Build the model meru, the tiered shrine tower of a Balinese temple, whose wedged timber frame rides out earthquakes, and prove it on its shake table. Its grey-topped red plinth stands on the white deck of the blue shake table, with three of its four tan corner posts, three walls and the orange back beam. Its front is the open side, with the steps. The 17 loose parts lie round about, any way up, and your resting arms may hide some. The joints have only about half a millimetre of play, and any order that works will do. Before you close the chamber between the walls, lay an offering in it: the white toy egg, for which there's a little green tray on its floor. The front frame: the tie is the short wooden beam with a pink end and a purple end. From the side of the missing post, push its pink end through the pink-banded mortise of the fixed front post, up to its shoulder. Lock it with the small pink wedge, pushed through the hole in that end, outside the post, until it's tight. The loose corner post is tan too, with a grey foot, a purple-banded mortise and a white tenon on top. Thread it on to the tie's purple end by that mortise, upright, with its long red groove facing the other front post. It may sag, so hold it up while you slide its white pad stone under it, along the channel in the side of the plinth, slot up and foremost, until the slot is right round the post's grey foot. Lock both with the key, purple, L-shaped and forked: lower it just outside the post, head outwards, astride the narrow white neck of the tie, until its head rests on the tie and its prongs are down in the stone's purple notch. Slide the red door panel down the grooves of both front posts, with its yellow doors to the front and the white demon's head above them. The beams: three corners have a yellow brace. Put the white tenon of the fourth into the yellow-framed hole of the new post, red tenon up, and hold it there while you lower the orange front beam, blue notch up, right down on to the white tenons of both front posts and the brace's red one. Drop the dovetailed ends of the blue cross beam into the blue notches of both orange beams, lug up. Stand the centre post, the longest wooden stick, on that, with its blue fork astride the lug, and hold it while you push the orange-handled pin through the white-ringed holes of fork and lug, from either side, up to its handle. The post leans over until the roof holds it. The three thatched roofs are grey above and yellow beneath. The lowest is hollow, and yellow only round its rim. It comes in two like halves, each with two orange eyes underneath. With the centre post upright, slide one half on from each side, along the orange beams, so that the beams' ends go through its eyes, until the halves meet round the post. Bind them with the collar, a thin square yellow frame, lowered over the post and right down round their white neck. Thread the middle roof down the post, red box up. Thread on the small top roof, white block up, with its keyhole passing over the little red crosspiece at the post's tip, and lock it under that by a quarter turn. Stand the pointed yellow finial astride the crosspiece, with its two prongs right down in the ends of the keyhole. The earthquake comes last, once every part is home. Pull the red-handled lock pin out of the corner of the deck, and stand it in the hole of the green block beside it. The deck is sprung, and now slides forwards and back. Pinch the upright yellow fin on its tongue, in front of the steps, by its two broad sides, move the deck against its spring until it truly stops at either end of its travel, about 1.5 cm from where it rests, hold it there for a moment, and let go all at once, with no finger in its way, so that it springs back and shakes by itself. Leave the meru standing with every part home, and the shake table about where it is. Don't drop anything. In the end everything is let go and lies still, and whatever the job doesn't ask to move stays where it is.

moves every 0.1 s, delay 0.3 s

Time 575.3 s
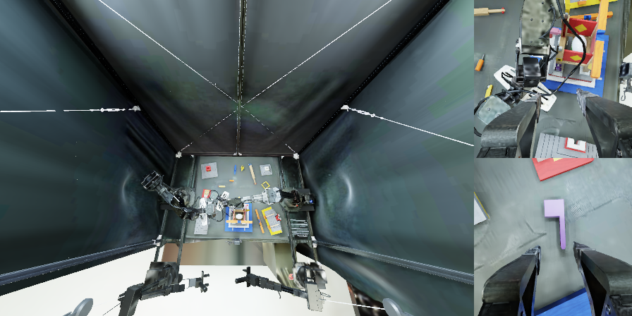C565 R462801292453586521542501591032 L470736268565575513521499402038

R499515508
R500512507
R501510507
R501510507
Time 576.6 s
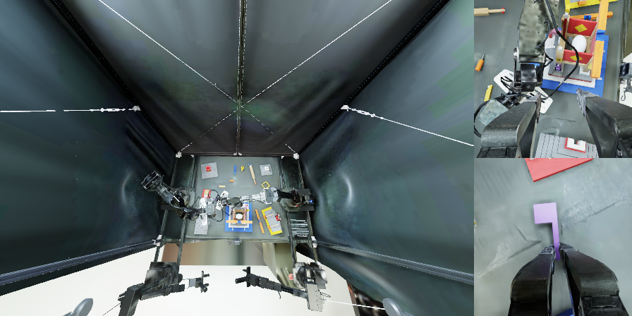C565 R461805294454586521542500591003 L470736268565575513521499402038

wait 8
R503495501500500498497 L506499485492507496507
R506489503501501497497 L512496469484513492507
R510476506503500496497 L509497457476517490505
R511461508505499496497 L503498454472518491500
R514445516508499496497 L499503453470515492500
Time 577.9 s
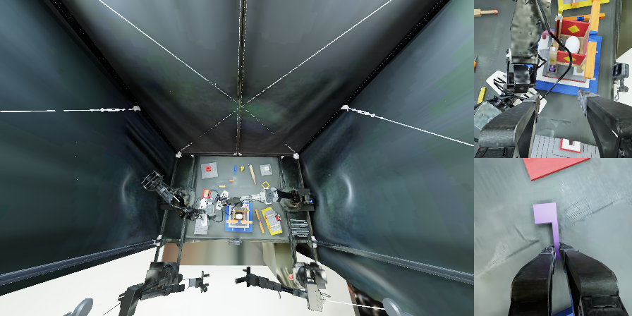C565 R463805295457587523543498590003 L472736262569572502513490401044

R516432522512499497497 L498507454469512494500
R520426527514500498497 L498512461471508495500
R523425529515501498497 L500513469473504496500
R524428524514504499497 L503512480474499496500
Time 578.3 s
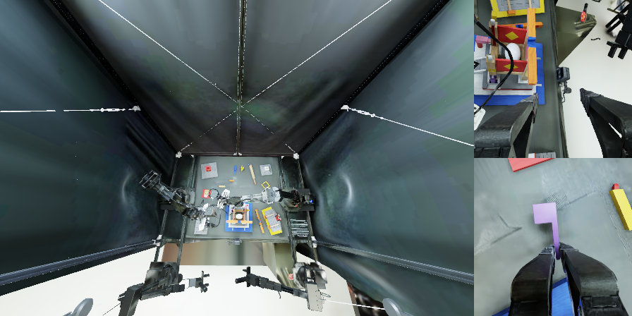C565 R469795299465589530542486590003 L473737244572559465492456411045

R525430519513506501497 L506510488475495496500
R522430507512510507497 L510511501477491495500
R519430497511514513497 L511509510478488494500
R518434488510516517497 L512512522480484494500
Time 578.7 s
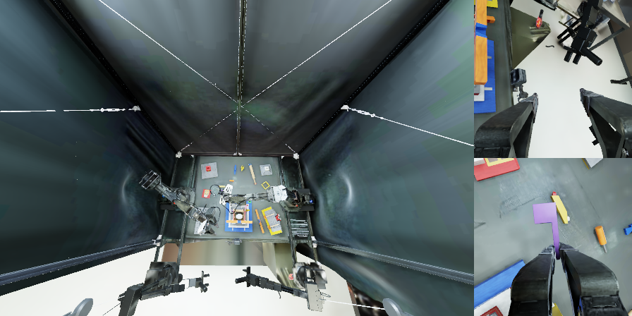C565 R477774309471584547544468584003 L473740235574540447487430429045

R518436486510517520497 L512513531482481495500
R515439490509515520497 L511516540485479495500
R514443495509512520497 L510518545488478496500
R509461500506507513497 L507516552492476494500
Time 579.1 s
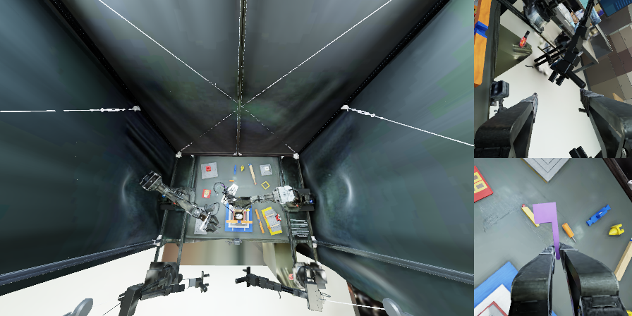C565 R483753308469572563566469568003 L477743240585521452492415448045

R505477501503503507497 L505515557494475494500
R503490500 L503508564495472492500
R502491500 L501504568497470490500
R501492500 L500496567498469488500
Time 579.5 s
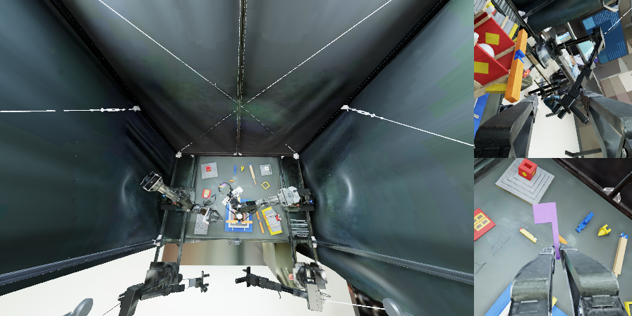C565 R486741306466562571578476558003 L480747256596510475498409459045

R501492499 L498491565500469488500
R501493499 L494488561501470488500
R501495499 L490487558503470489500
R500498499 L484488556504470490500
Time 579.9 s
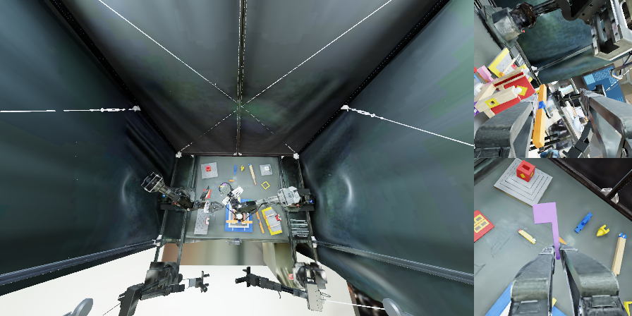C565 R487741307466561571578476558003 L480745278599495510499407464045

L480489554505470491500
L481495545505474494500
L483501536504479498500
L489502522503487500500
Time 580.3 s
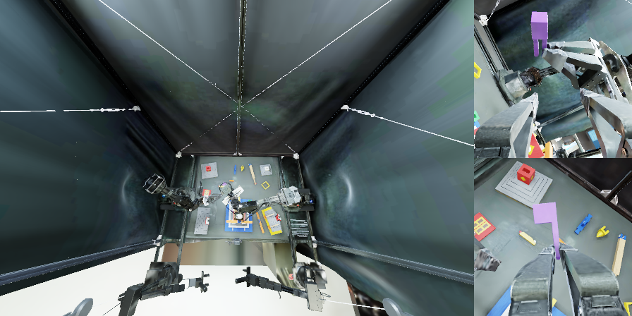C565 R487739307465561571578477558003 L476740297588481543499408462045

L494501511502493501500
L497502505502497501500
L499501503
L499502502
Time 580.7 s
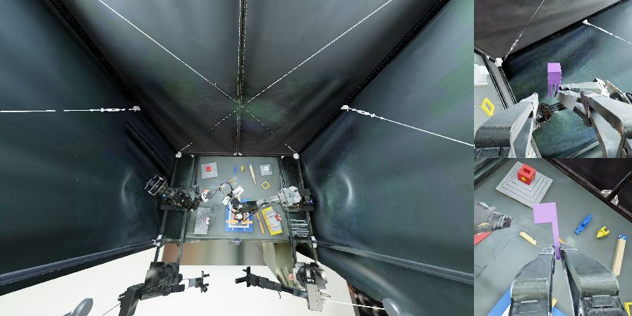C565 R487739306465561571578477558003 L471739305579478557503408460045

L499501503
L499501502
hold
hold
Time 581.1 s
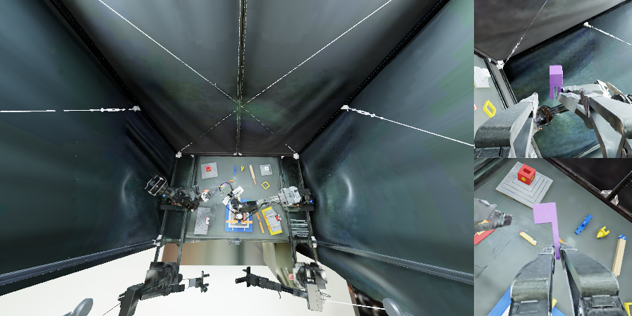C565 R487739306465561571578477558003 L471739306578477558503408460045

hold
L503501505500499501500
L507501509500498502500
L511499512500497501500
L513496511
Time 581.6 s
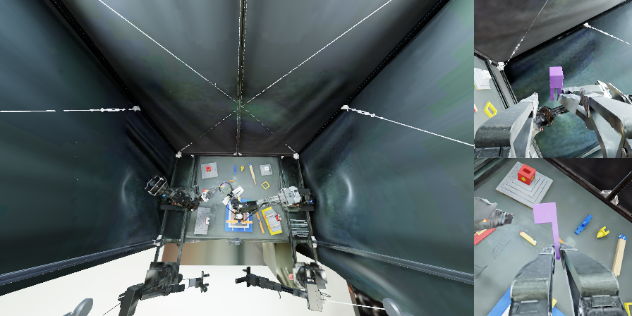C565 R487739307465561571578477558003 L471739306578477558504409459045

L512495508500499500500
L511495505
L510495503500500499500
L509495502
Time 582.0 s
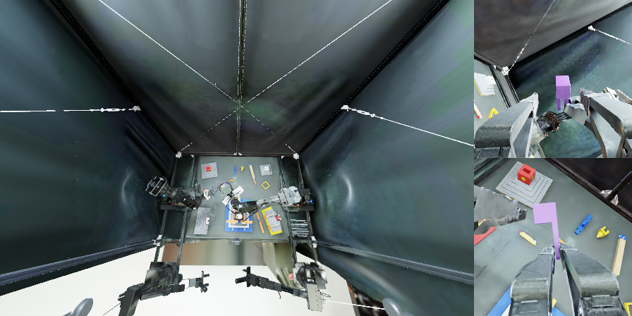C565 R487739307465561571578477558003 L475739311577478561507409458045

L509495503
L507496501
L506495501500500498500
L507494500
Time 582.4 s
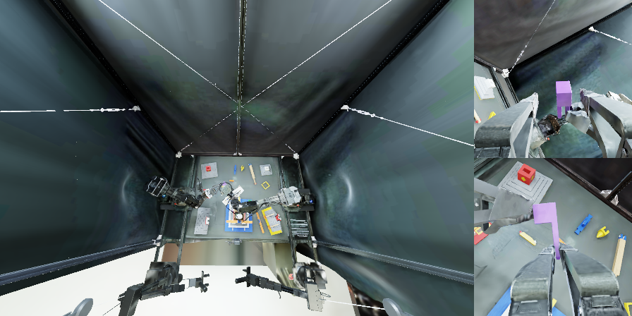C565 R487739307465561571578477558003 L477739312576478561507410458045

L505494500
L503495500
L502497499
L502497499
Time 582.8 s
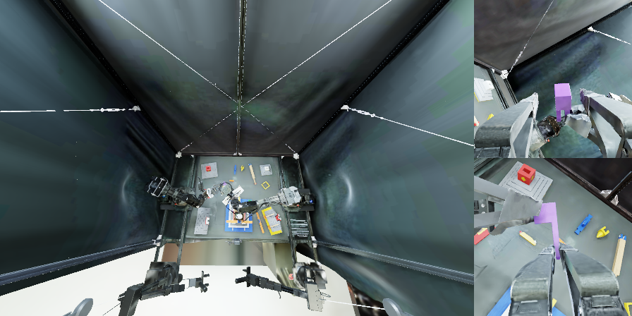C565 R487739307465561571578477558003 L479738313576477561507410457045

L502498499
L502497499
L501498499499500499462
L501498499499500499462
L500499500499500499475
L500501500500500500491
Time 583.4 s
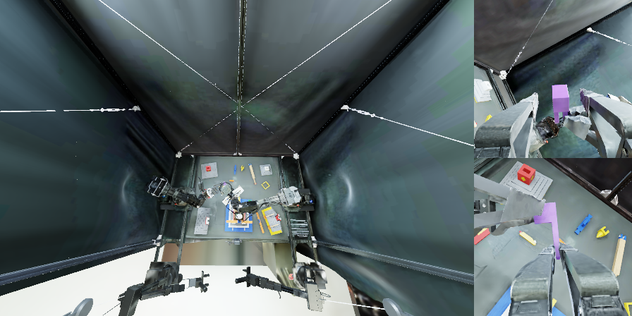C565 R487739307465561571578477558003 L479737313576476561506410457031

L500500500500500500491
L500500500500500500491
hold
hold
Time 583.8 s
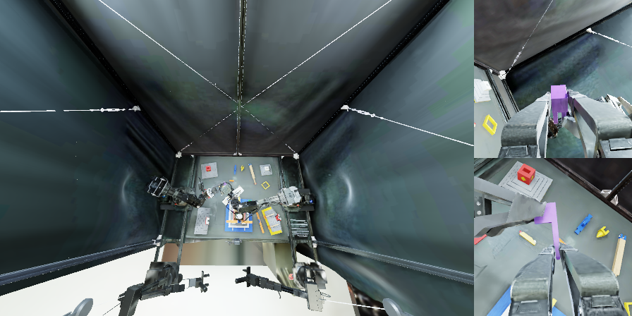C565 R487739306465561571578477558003 L479737313576476561506410457016

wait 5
R500499499500499500514
R500499499500499500512
R500500500500500500508
hold
hold
hold
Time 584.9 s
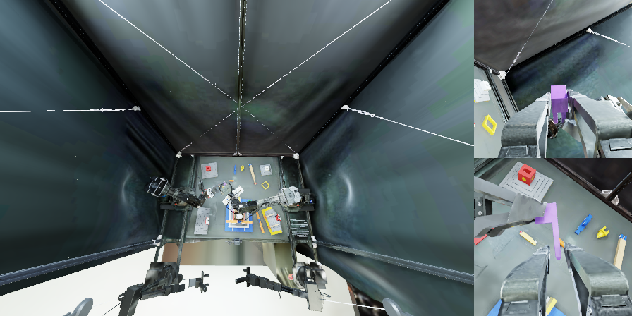C565 R487739306465561571578477558014 L479737313576476561506410457016

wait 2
R501500498
R502499497500500499500
R504497493
R506493489500500499500
R508488485 L501504493503503503490
R509483483 L503508486505505505490
R511485488498497496500 L506519471512510511490
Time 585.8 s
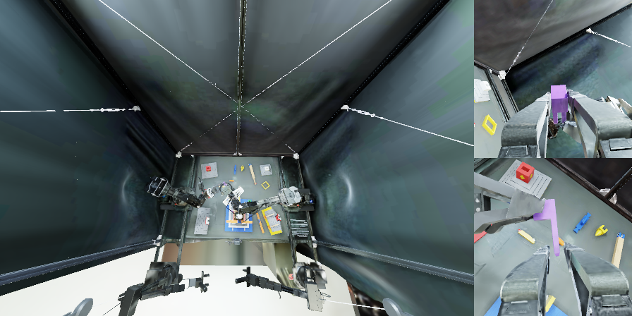C565 R488739305466561572578475558014 L479737313576476561506410457016

R512489493497494491500 L508528459518514515490
R516499500493490485500 L506538450523517518490
R520505503489487481500 L503542448525519519490
R523510504486484479500 L500545450527519520490
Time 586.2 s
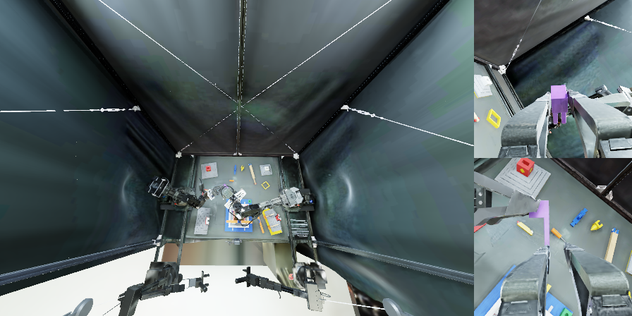C565 R492736300468564570574471561014 L482741305583478551510416446016

R526513505485482478500 L499545454528518520490
R526514501483479478500 L502540460530516518490
R527513499482477479500 L505534464532514516490
R524515503482475480500 L507527468533513513490
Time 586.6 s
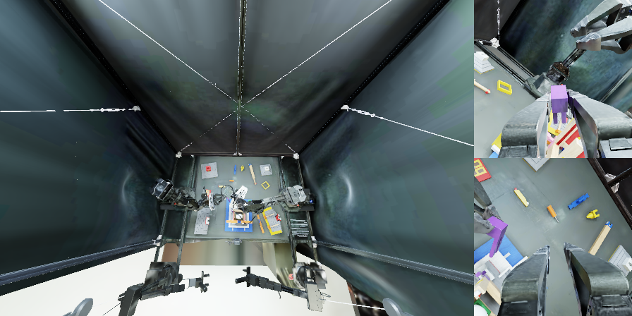C565 R500738300473580553550464579014 L483756288596487526513441421016

R521516506481475481500 L509522468532513511490
R516518510481474482500 L509514472526511507490
R513518512480473485500 L508510476522510504490
R508516510479472489500 L505504484512506502490
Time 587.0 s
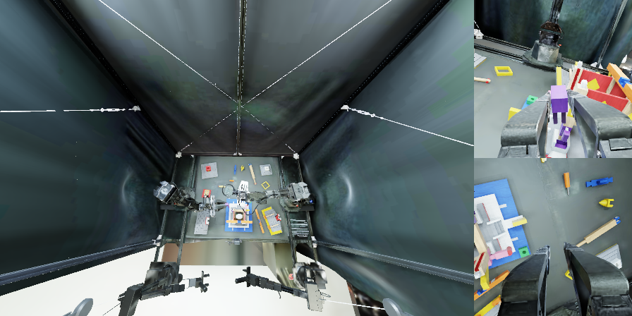C565 R508742300483594528512474596014 L486767277600499507506480402016

R506516509478471491500 L502501492504503501490
R503513508477471496500 L501499496
R501508508476471500500 L500499498
R499504509476471504500 L500498499
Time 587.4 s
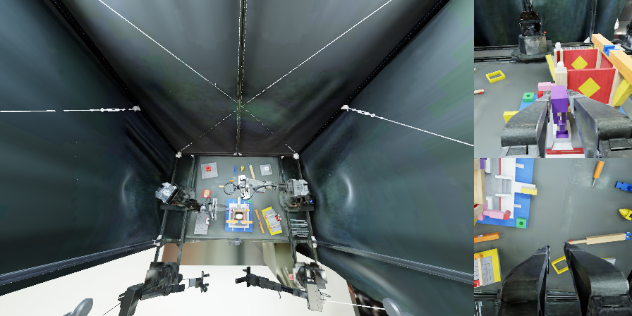C565 R513746304493600502472497596014 L488770271600503499499499400016

R498501509476471507500 L500498499
R495501506476472512500
R492502504476473514500
R486512495474475515500 L500498499
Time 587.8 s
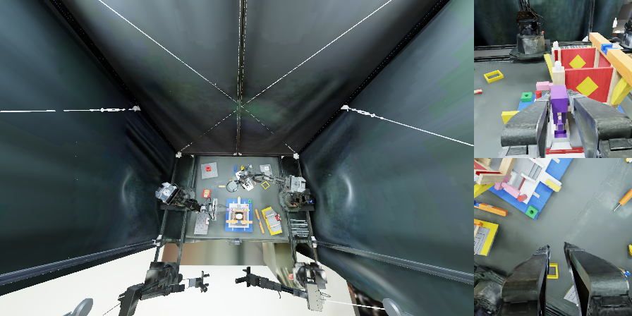C565 R514746307495596473438518576014 L488770271600503498498499400016

R482521488472476514500
R479531483471479513500
R479538481469482512500
R480537484469486513500
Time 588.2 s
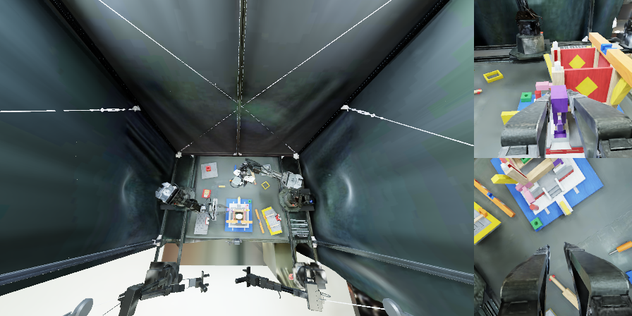C565 R511748307492583446413521545014 L488770270600503498498499400016

R481534488470490513500
R480531492471494515500
R480529494471496517500
R481527497472500515500
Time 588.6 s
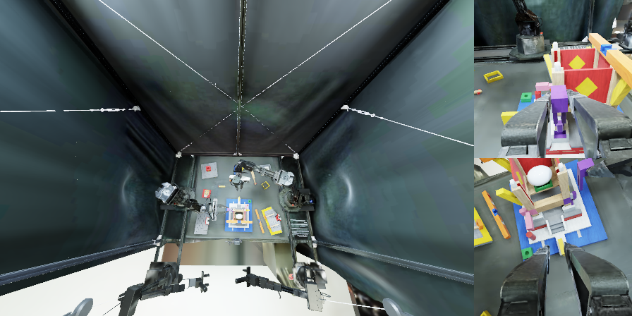C565 R505759300495560420403515518014 L488770270600503498498499400016

R483525499474503513500
R489516501482504507500
R494508503490503502500
R498503503494502500500
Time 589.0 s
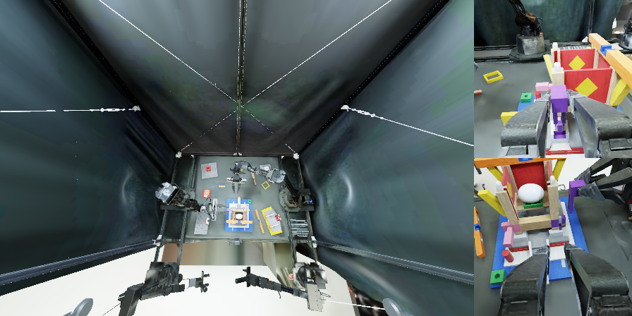C565 R498768298489532406401500511014 L488770270600503498498499400016

R498502503496502500500
R499502503496502500500
R499502503496502500500
R499503502497501500500
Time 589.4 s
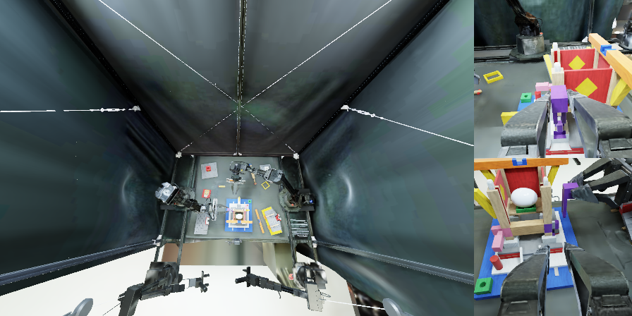C565 R497770297488527404401499512014 L488770270600503498498499400016

R500502502
hold
hold
hold
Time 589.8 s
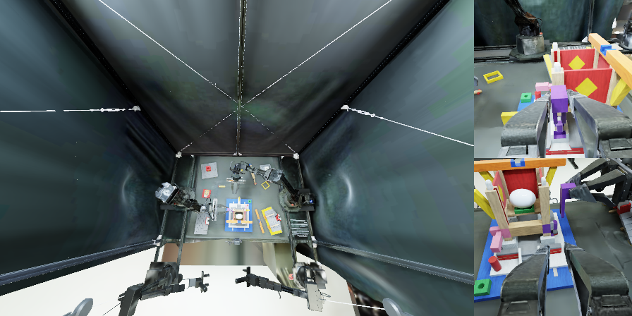C565 R497770298486524404401499514014 L488770270600503498498499400016

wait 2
L504502502
L508503503500499499490
L508503504
L508506503
L508507502
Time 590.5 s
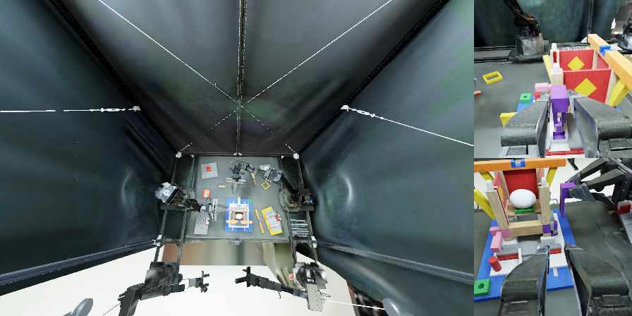C565 R497770298486524404401499514014 L489769270600502497497499400016

L508507501501499501490
L508508501
L507508501
L504506502
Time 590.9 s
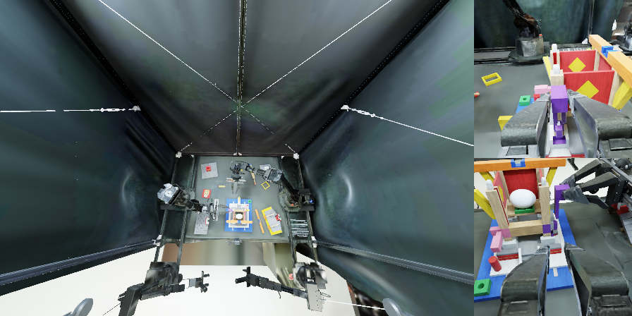C565 R497770298486524404401499514014 L491771270600501498498499400016

L502504502
L502503504
L502503503
L501503503
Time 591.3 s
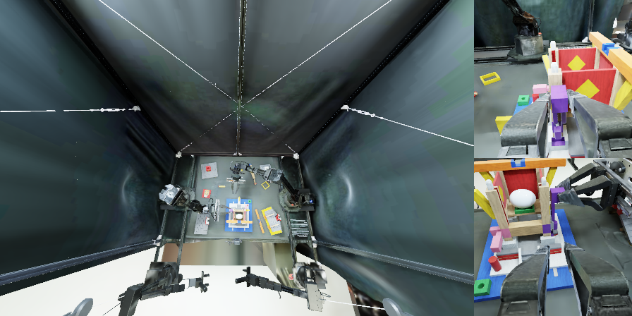C565 R497770298486524404401499514014 L492772269600502498498500400016

L501503502
L501502502
hold
hold
hold
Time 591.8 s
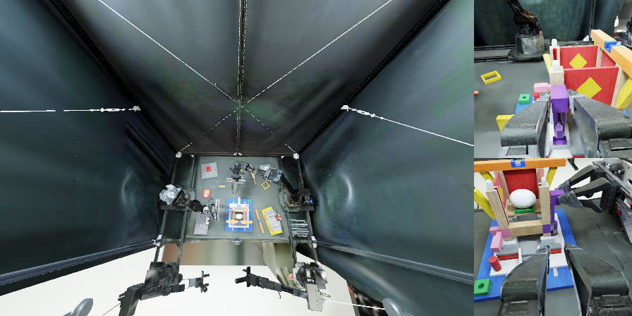C565 R497770298486524404401499514014 L493773270600503498498500400016

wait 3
L500502501
L500503501
L500503500
L499504500
L499504500
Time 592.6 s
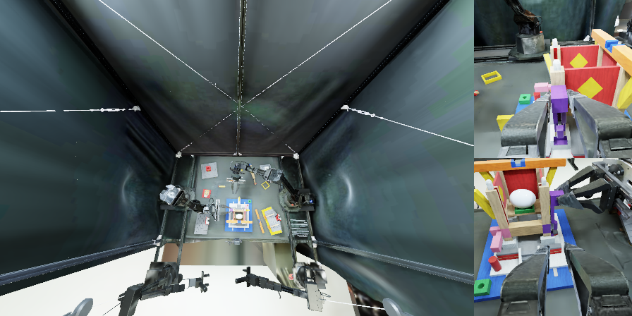C565 R497770298486524404401499514014 L493773270600502499499500400016

L499504500
L499505501
L499506500
L499505501
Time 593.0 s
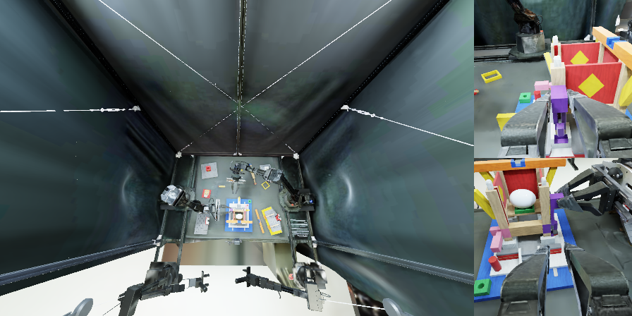C565 R497770298486524404401499514014 L493774270600502499499500400016

L499503501
L499502500
hold
L499502500
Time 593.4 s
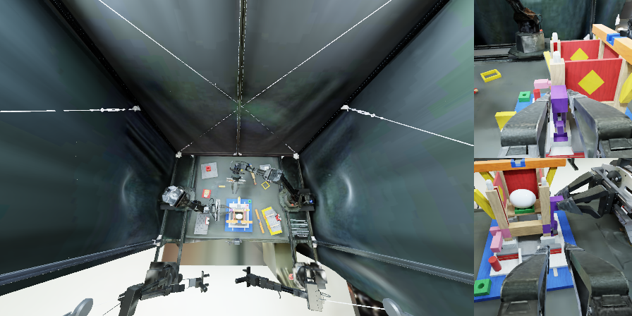C565 R497770298486524404401499514014 L493775270600502499499500400016

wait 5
L499504500
L499507500
L499509500
L499510500
L499507500
L500507500
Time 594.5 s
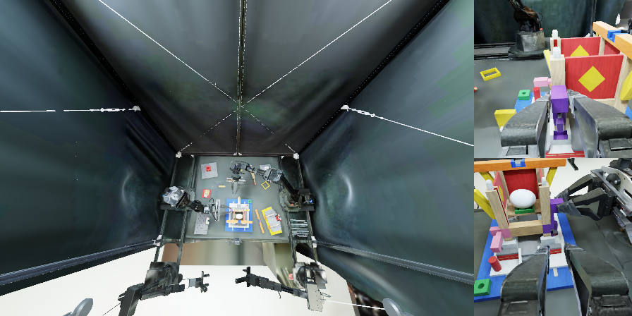C565 R497770298486524404401499514014 L493777270600502499499500400016

L500509500
L500507500
L500507500
L500508500
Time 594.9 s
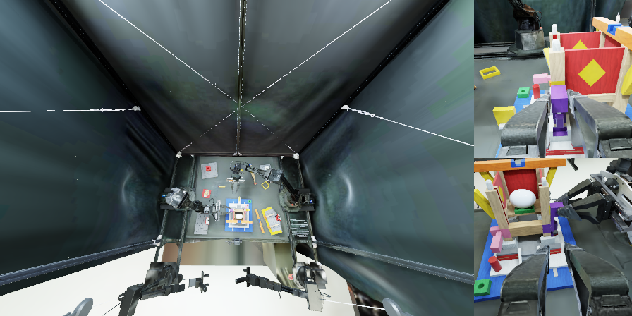C565 R497770298486524404401499514014 L493779270600502498498500400016

L500507500
L500507500
L500508499
L499509499
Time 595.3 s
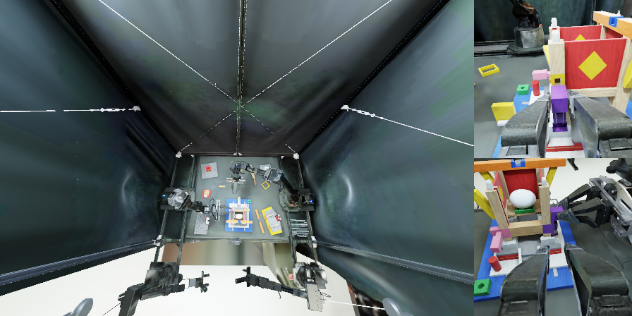C565 R497770298486524404401499514014 L493781270600502498498500400016

L500504499
L500503500
hold
L500502499
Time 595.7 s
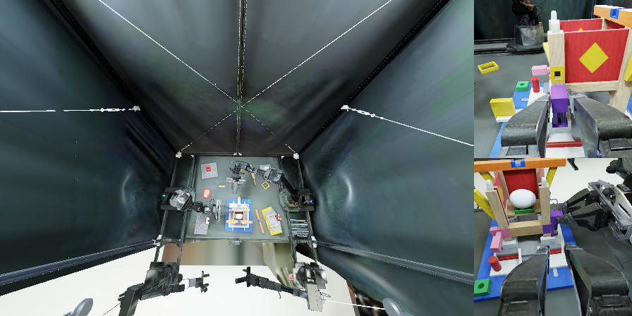C565 R497770298486524404401499514014 L493783270600502499499500400016

L500502500
hold
hold
L500502499
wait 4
L500501500500500501519
L500500501500500501519
L500500500500500501514
L500497500
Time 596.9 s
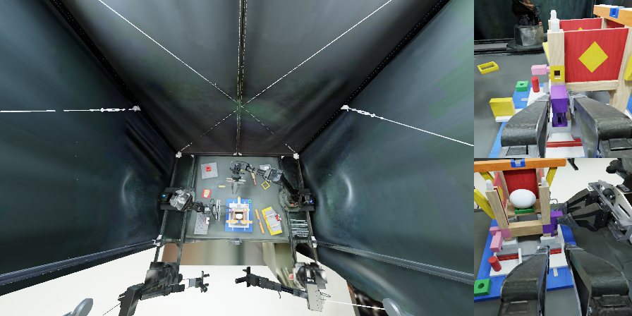C565 R497770298486524404401499514014 L493784270600502498498500400020

L500496500
L500496500
L500497500
L500497500
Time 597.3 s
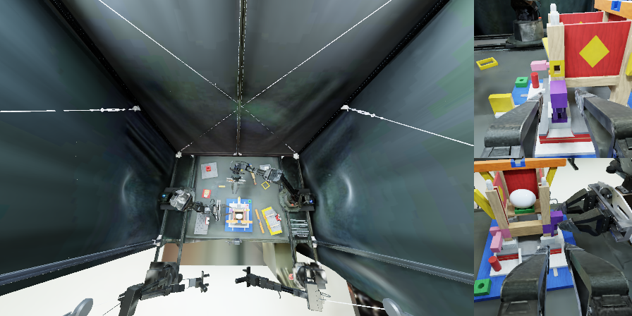C565 R497770298486524404401499514014 L493785270600504498498500400034

L500497500
L498496498500501498500
L497497499
L490499498
L485499497500501499500
L480498497
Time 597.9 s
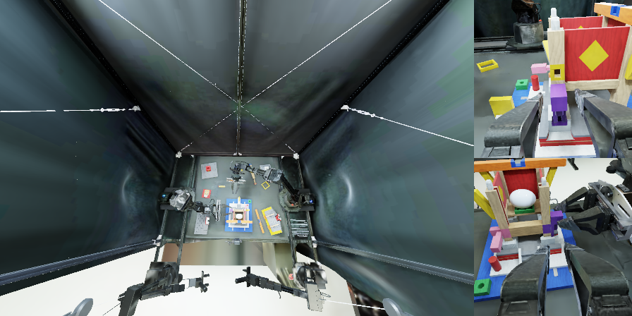C565 R497770298486524404401499514014 L493783270600502499499500400034

L477498501
L481492504499499498511
L486486507498497496511
L493475508496496492506
